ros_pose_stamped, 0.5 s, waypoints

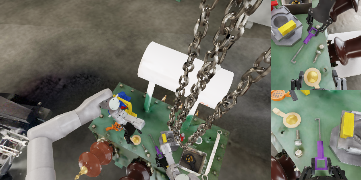R 416 -23 29, 48 52 -71, 74 -68 0, 27. L 436 134 90, -15 -62 -77, -99 14 8, 69. Camera 149 0 1107, 47 22 -86, 43 -90 0
right_pose: {position: {x: 0.4164, y: -0.0234, z: 0.0288}, orientation: {x: -0.847, y: -0.373, z: -0.347, w: 0.151}}
right_gripper: {position: 0.0275}
left_pose: {position: {x: 0.4359, y: 0.1342, z: 0.0895}, orientation: {x: 0.626, y: -0.702, z: 0.191, w: 0.280}}
left_gripper: {position: 0.0688}

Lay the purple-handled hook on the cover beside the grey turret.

right_pose: {position: {x: 0.4146, y: -0.0226, z: 0.0195}, orientation: {x: -0.847, y: -0.374, z: -0.345, w: 0.151}}
right_gripper: {position: 0.0000}
left_pose: {position: {x: 0.4426, y: 0.1410, z: 0.0699}, orientation: {x: 0.620, y: -0.740, z: 0.151, w: 0.212}}
left_gripper: {position: 0.0699}
